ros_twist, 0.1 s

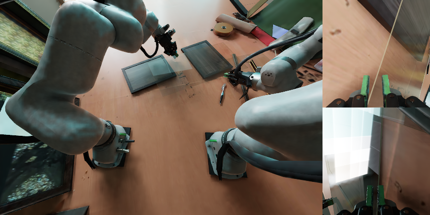R 478 -407 27, 72 42 -55, -48 -27 -84, 10. L 646 -40 40, -33 -69 -64, -29 -57 77, 22. Camera -61 6 600, 41 6 -91, 7 -100 -3

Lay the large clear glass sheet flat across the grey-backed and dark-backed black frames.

right_twist: {linear: {x: 0.003, y: -0.022, z: -0.024}, angular: {x: 0.00, y: 0.00, z: 0.00}}
right_gripper: {position: 0.000}
left_twist: {linear: {x: -0.004, y: 0.006, z: -0.020}, angular: {x: 0.01, y: -0.01, z: 0.03}}
left_gripper: {position: 0.000}
